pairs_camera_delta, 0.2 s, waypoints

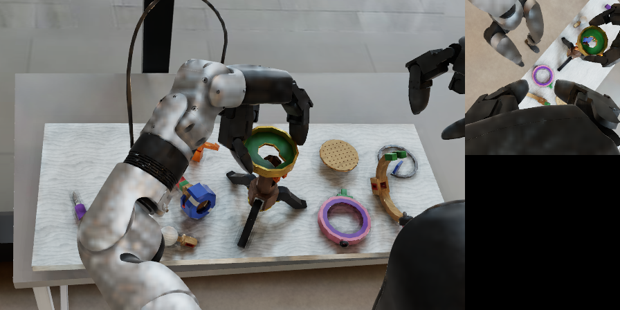R 231 -41 696, -50 71 49, -70 -67 24, 32, tips -21 78 124, -19 118 116, -53 60 56. L 53 -3 761, 18 86 47, 77 -42 47, 72, tips 7 41 129, 8 124 134, 42 40 58. Camera 780, 14 -61 -78

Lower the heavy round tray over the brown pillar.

R: position x=+0 y=+0 z=+0 grip=+6 thumb thumb_x=+0 thumb_y=+0 thumb_z=+0 index index_x=+0 index_y=+0 index_z=+0 | L: position x=+6 y=+3 z=+3 rotation rx=-0.8 ry=+1.9 rz=-0.8 grip=-44 thumb thumb_x=+0 thumb_y=+0 thumb_z=+0
